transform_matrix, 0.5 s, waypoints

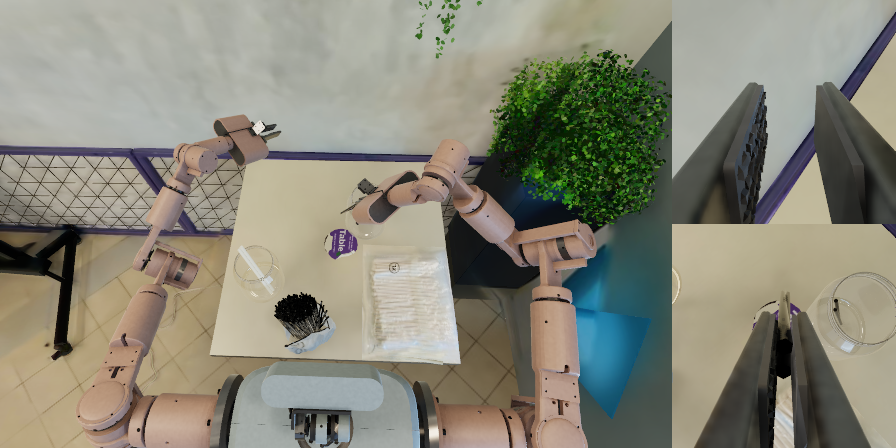R 521 -67 415, 43 35 -84, 72 -69 8, 5. L 826 209 352, 69 -56 -45, -72 -59 -37, 18. Camera -4 -17 1239, 49 2 -87, 3 -100 0
right matrix: 0.548 0.720 0.425 0.521 0.637 -0.689 0.345 -0.067 0.542 0.082 -0.837 0.415; gripper: 0.005
left matrix: 0.058 -0.717 0.695 0.826 -0.575 -0.593 -0.563 0.209 0.816 -0.367 -0.447 0.352; gripper: 0.018

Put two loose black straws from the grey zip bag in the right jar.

right matrix: 0.616 0.623 0.482 0.582 0.572 -0.774 0.269 -0.124 0.541 0.110 -0.834 0.392; gripper: 0.002
left matrix: 0.058 -0.714 0.698 0.824 -0.577 -0.595 -0.560 0.206 0.815 -0.370 -0.446 0.349
